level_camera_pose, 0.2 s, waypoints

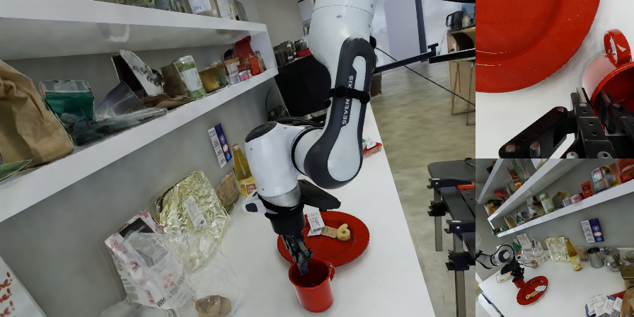R 9 458 512, -1 100 1, 27 1 -96, 11. Camera 525, -10 29 95, 95 31 0
R502615378499600501527501404011

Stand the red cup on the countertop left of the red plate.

R502615378500600500527500404003
